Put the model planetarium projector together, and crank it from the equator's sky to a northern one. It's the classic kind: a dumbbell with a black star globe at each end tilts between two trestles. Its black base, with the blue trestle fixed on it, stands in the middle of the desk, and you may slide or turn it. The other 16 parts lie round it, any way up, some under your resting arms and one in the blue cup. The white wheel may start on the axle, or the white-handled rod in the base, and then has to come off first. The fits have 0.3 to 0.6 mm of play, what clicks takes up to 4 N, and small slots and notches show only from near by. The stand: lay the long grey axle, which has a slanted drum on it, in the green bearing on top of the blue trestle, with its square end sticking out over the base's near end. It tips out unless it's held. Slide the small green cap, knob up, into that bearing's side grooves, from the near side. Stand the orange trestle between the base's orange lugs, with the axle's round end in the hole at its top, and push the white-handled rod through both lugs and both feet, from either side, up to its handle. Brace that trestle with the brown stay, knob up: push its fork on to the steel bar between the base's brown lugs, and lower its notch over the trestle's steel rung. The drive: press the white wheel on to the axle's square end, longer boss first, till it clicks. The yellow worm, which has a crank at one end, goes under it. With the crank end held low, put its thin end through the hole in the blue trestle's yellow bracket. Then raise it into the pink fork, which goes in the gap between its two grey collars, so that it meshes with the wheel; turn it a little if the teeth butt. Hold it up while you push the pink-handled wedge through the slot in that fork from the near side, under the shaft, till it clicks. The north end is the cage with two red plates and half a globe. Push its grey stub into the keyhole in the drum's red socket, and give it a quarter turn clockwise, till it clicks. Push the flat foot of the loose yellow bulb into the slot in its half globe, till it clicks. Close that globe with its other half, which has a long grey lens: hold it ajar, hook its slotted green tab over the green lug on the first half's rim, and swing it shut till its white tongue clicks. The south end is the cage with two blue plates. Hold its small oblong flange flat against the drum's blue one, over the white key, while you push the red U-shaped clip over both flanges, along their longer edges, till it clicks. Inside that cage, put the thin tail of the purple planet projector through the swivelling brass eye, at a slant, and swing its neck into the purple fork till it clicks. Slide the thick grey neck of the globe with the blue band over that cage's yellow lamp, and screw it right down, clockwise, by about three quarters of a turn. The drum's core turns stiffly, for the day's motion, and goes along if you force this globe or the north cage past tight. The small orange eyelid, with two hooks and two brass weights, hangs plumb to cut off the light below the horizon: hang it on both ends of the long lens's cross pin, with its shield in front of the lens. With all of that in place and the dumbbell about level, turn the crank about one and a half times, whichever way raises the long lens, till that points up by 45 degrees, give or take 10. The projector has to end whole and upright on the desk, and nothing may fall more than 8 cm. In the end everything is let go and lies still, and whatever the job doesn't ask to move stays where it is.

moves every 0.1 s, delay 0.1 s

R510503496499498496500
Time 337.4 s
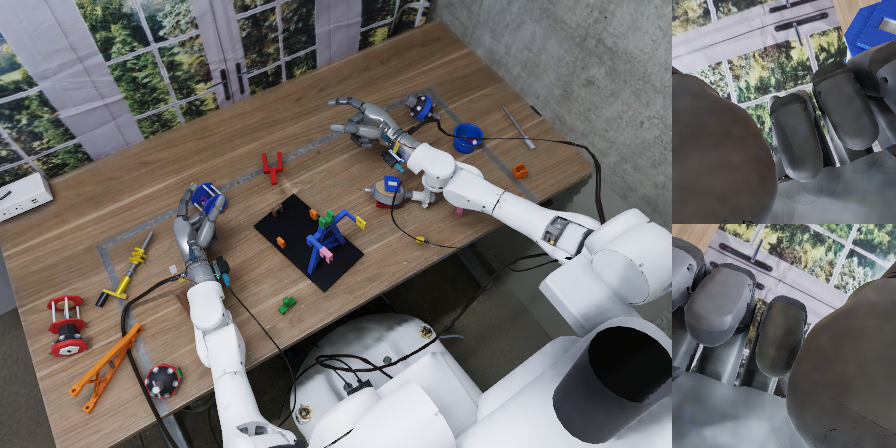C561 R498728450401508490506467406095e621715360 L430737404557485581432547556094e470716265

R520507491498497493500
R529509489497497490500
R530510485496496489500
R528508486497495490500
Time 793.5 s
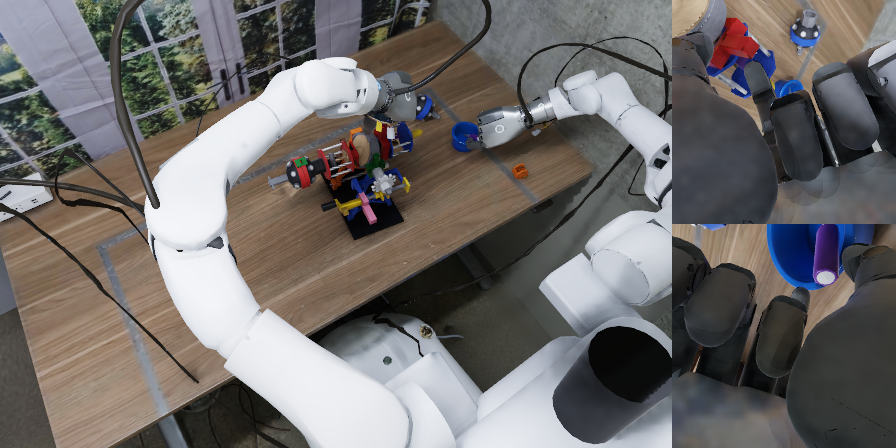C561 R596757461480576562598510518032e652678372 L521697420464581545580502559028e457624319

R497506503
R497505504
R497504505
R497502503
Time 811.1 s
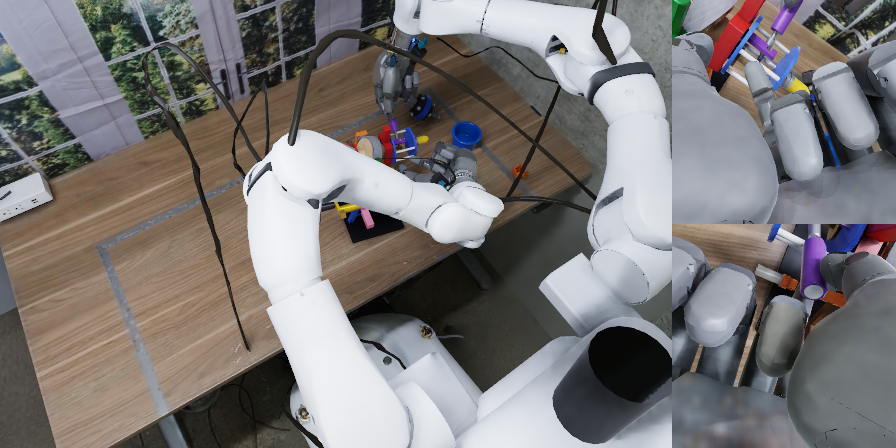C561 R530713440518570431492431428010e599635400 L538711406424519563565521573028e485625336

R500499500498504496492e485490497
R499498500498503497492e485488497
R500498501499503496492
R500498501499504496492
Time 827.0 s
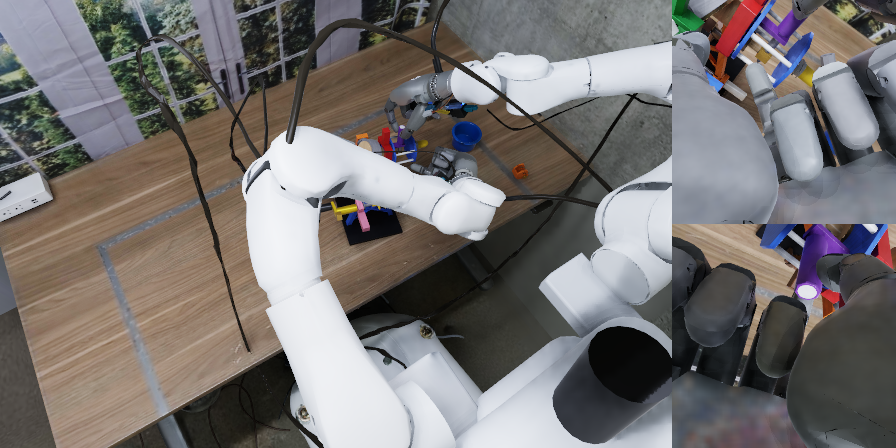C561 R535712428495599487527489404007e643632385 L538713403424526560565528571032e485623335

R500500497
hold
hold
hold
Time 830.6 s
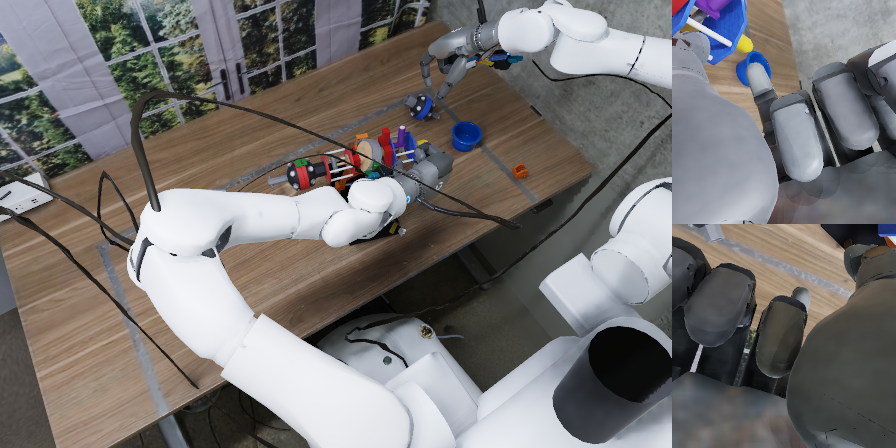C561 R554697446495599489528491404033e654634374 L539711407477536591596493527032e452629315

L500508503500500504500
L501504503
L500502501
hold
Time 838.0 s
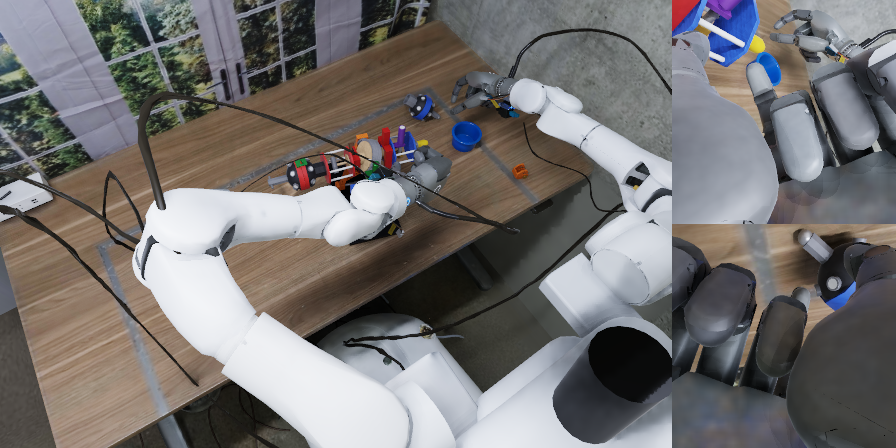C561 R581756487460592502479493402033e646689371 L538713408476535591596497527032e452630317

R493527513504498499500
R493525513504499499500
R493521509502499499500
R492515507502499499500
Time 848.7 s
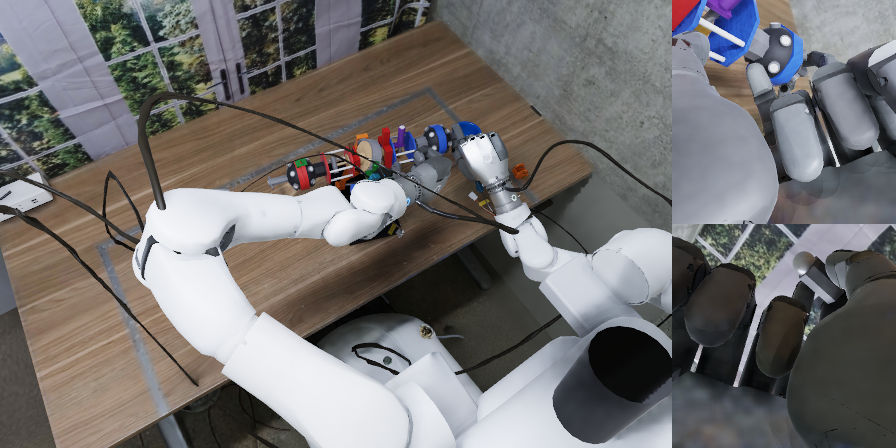C561 R569726436484537591505593463014e659703331 L538713408476535591596497527032e452630317

R498500499
R498500499
R498500499
R497500499
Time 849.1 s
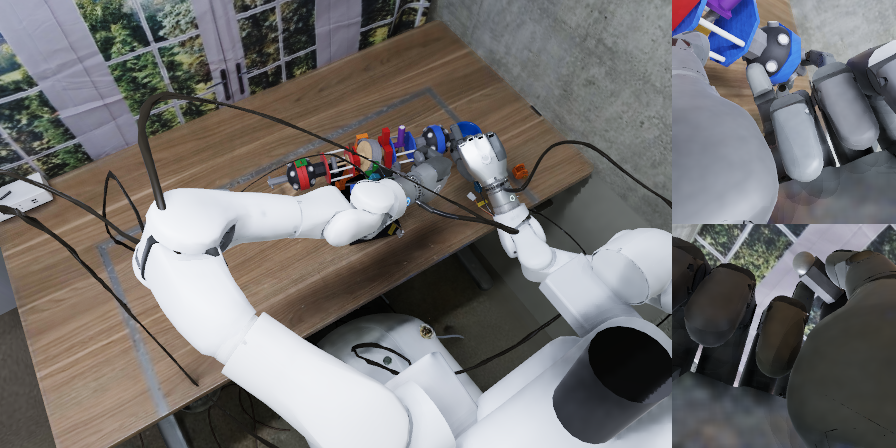C561 R569726436484537591505593463014e658703331 L538713408476535591596497527032e452630317

R498500499
hold
hold
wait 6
R498500500492500498490
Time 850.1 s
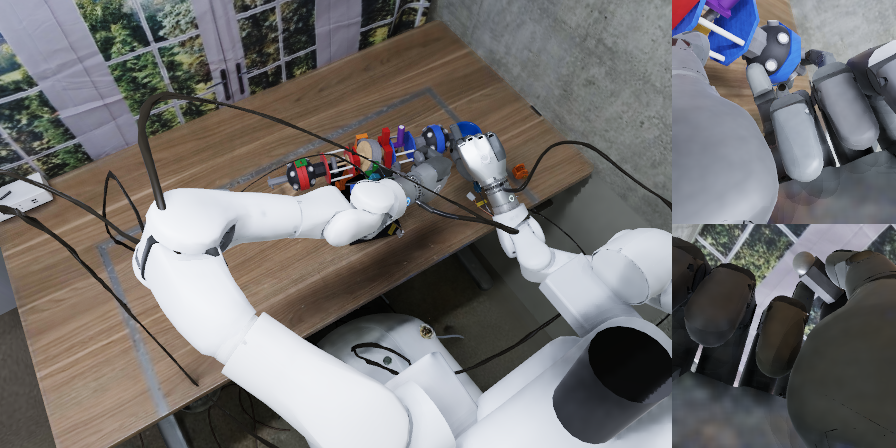C561 R568726436485537592504593463014e659702332 L538713408476535591596497527032e452630317

R498500500485500496490
R499497499483500496490
R499497498483500496490
R499497499483499496490
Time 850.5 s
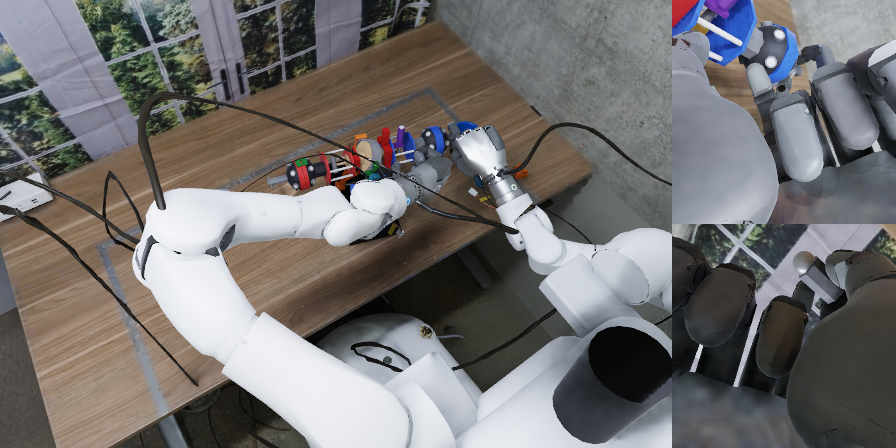C561 R568727436488559580509581442014e664694336 L538713408476535591596497527032e452630317

R499498499482499496490
R499498500482499496490
R499497500483499496490
R499498500483499496490
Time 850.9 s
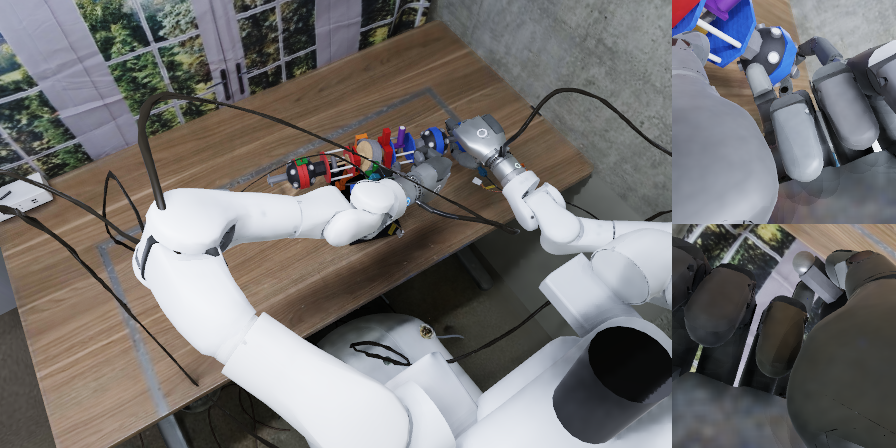C561 R568728436491577563514564424014e668685341 L538713408476535591596497527032e452630317

R499498501482499496490
R498498501482498497490
R498498501483498497490
R499499502483498497490
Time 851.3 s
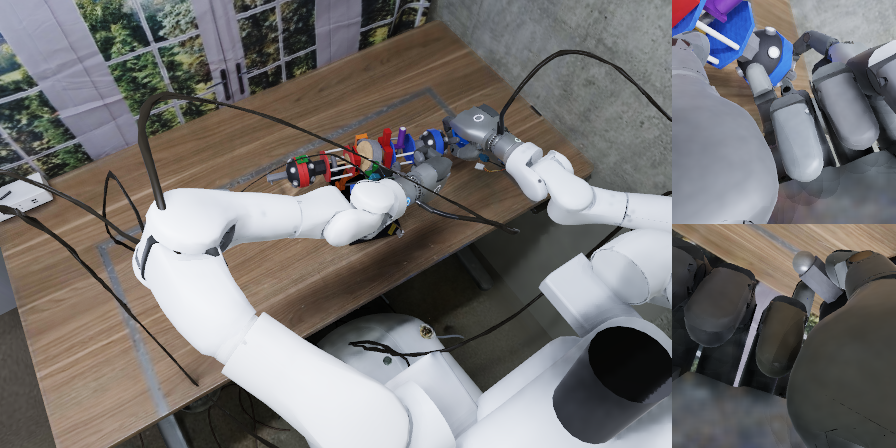C561 R568729435494591540518541410014e669679345 L538713408476535591596497527032e452630317

R499498503483498497490
R499498503483499497490
R498499503483499496490
R498500503482498496490e488497523
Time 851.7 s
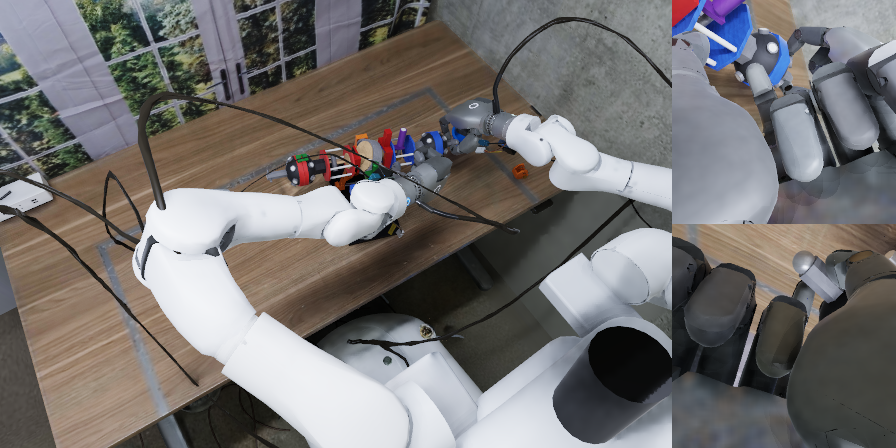C561 R568731435499599512522512403014e666675353 L538713408476535591596497527032e452630317

R499499503482498497490e486498523
R498500503482498497490
R499500503482498496490
R499500503482498496490e483486528
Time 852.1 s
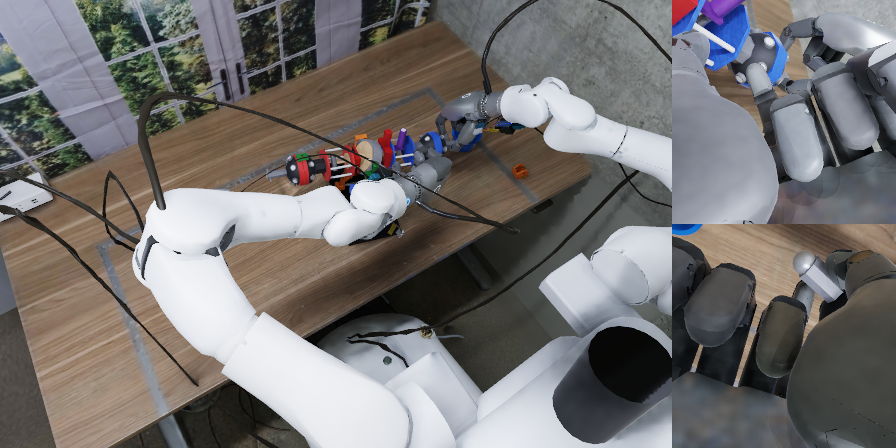C561 R567732435504599485525485404014e660671364 L538713408476535591596497527032e452630317

R500500503482498496490e481493527
R499500503482498496490
R499499503482498495490
R500500502482499495490
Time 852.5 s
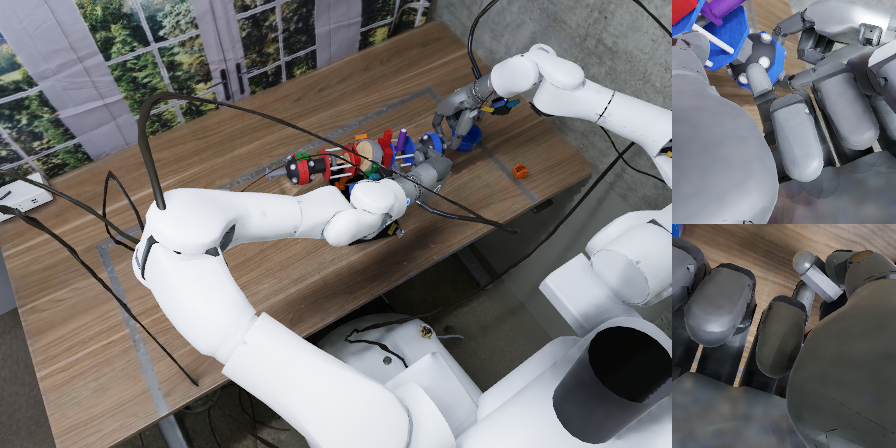C561 R567732435510593464527462411014e653668373 L538713408476535591596497527032e452630317

R499499503482499495490
R499498503489499497490
R499498503497500500490
hold
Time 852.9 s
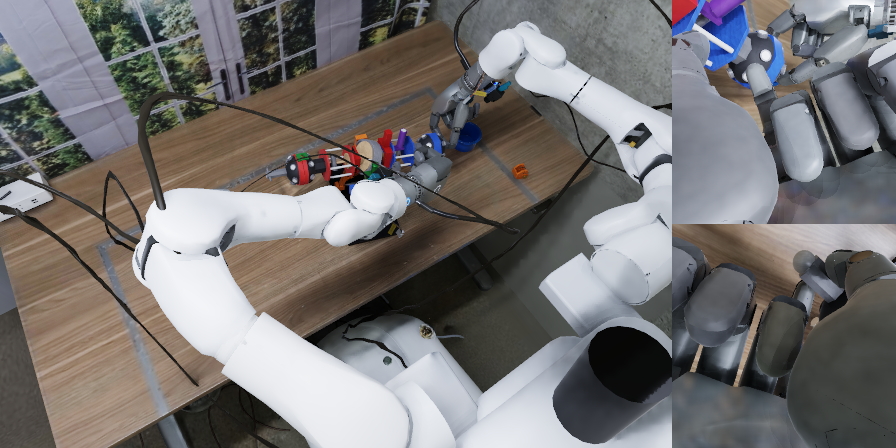C561 R567732436516584448527445421014e644673381 L538713408476535591596497527032e452630317

hold
hold
hold
hold
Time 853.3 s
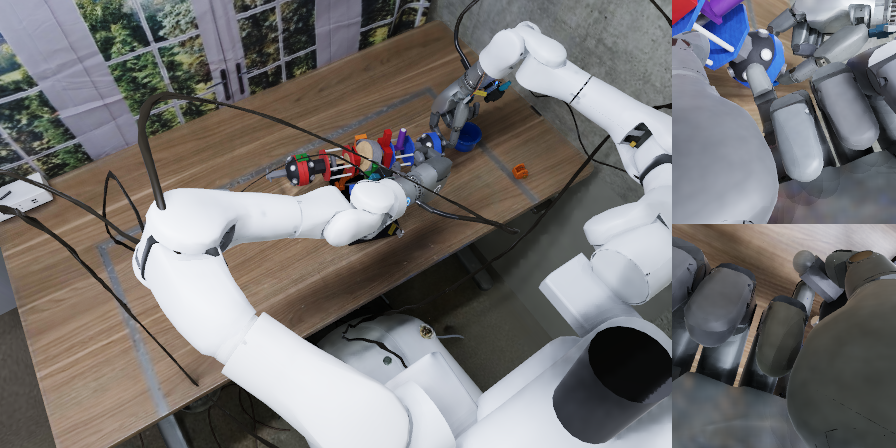C561 R567732436515584448527445421014e644673381 L538713408476535591596497527032e452630317

hold
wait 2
R500500500500500500514
R499500500500500500508
R499500500500500500518
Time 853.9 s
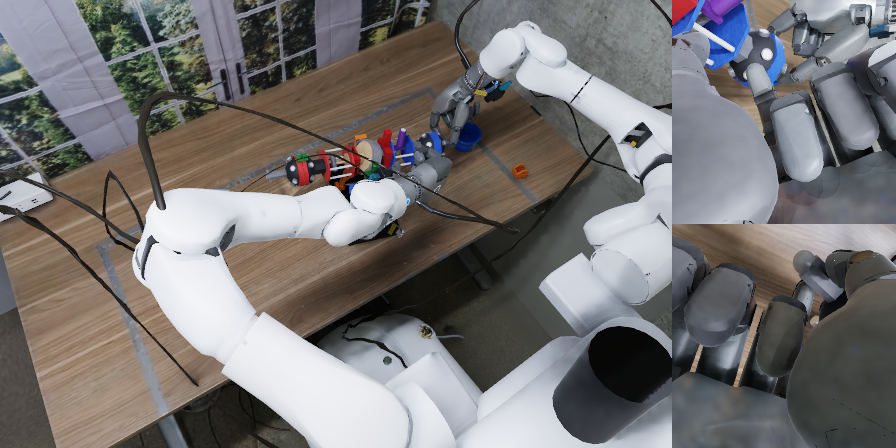C561 R567732436515584447527445421016e644673381 L538713408476535591596497527032e452630317

R499500500500500500514e501495501
R499500500500500500506e501495501
hold
hold
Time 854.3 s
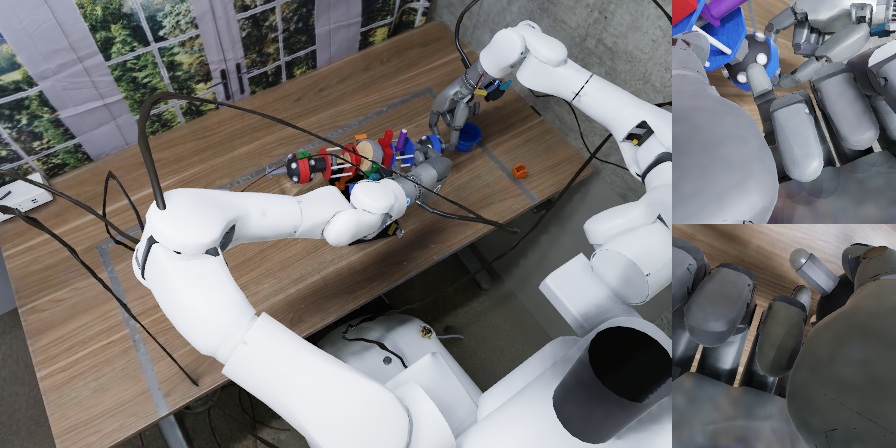C561 R567732436515584447527445421031e644672381 L538713408476535591596497527032e452630317

hold
R500500500508501502500
R500501500516503505500
R501502496518502506500
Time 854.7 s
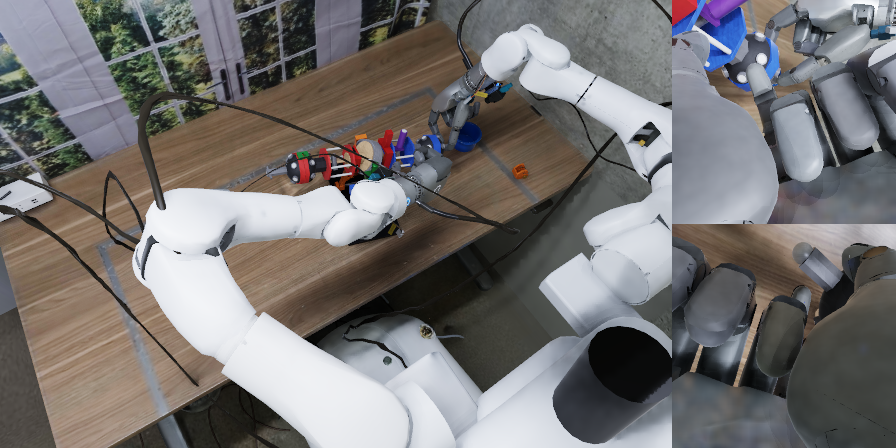C561 R566731438510590457526456414031e649669378 L538713408476535591596497527032e452630317

R501504493517501505500e527479472
R502504493517502505500e523503470
R502502495518503506500
R502500498520504507500
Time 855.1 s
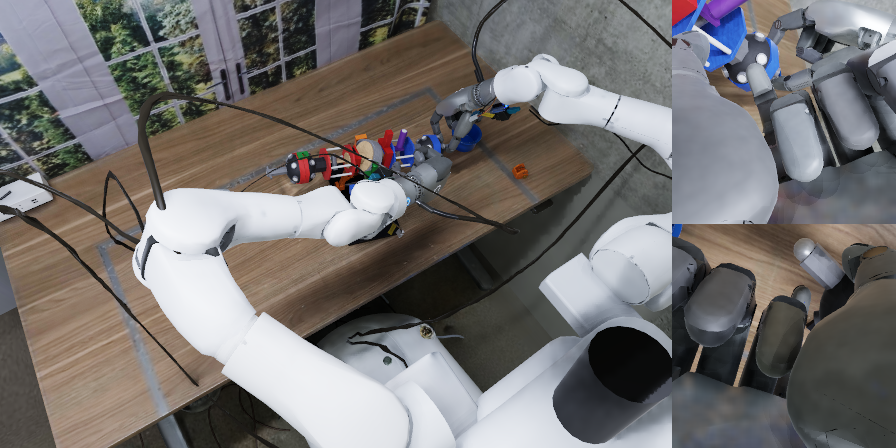C561 R566732437503597478527478406031e658665368 L538713408476535591596497527032e452630317

R502501496518503506500
R501501495517503506500e513535464
R501501495517503506500e510531464
R500502495517503506500
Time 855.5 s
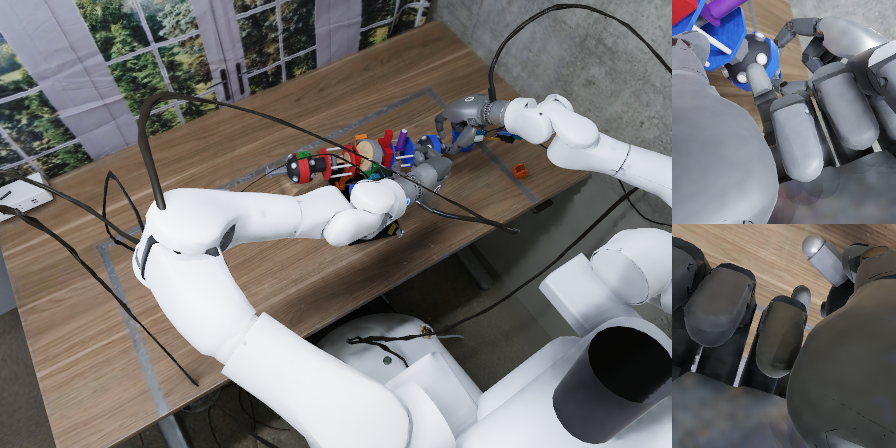C561 R566732437494600506522507403031e665678353 L538713408476535591596497527032e452630317

R500503495518503505500
R501506494517503505500
R500507493516502505500
R501507494516503505500
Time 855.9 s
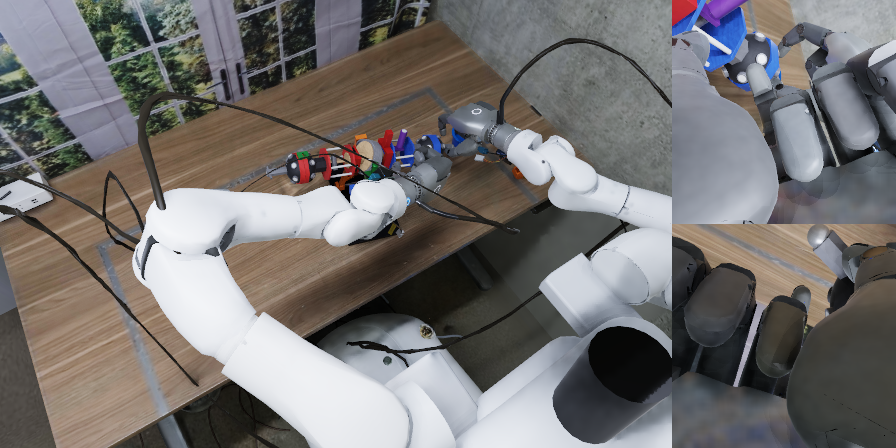C561 R566731437486593534516536408031e667685341 L538713408476535591596497527032e452630317

R501507495517503505500
R500508494516503505500
R501509495516503505500
R501508496517503505500
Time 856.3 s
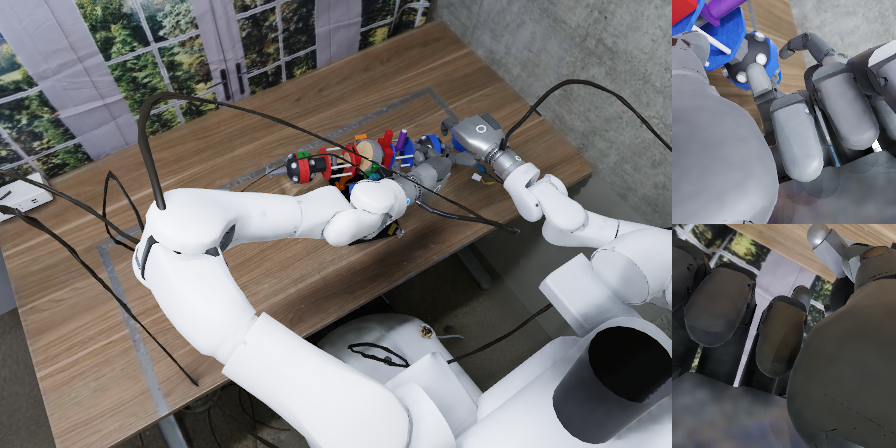C561 R566731436482580558509560420031e666692333 L538713408476535591596497527032e452630317

R501508497516503505500
R500507498516503505500
R500506499517504505500
R500507499510502503500
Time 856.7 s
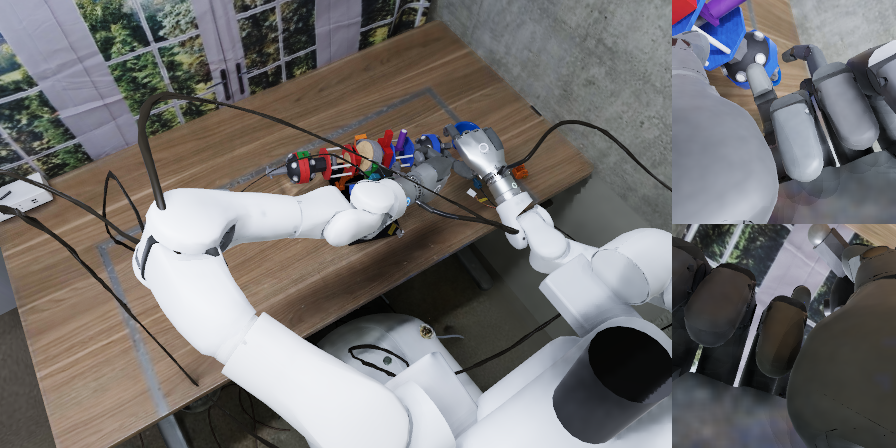C561 R566731435479560577500579439031e661700327 L538713408476535591596497527032e452630317

R500507499
hold
hold
hold
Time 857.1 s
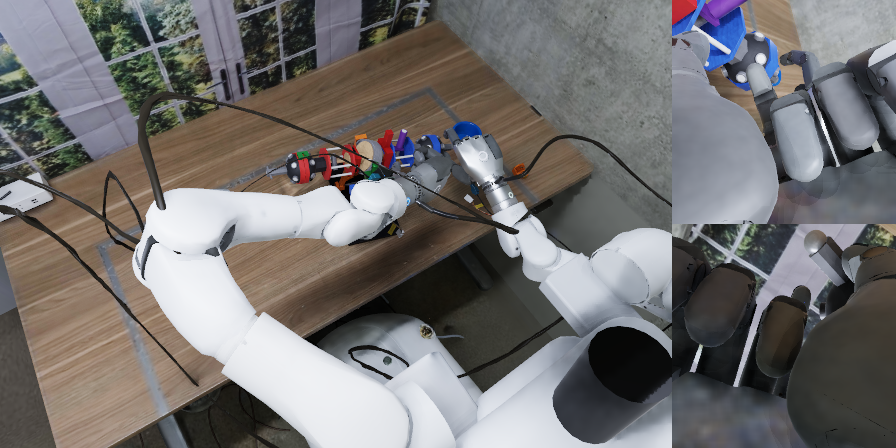C561 R566733435479555581498582443031e658704325 L538713408476535591596497527032e452630317

R499503501500500502500
R499506501501501503500
R499508501501501504500
R498509500501500505500
R499506501501500503468
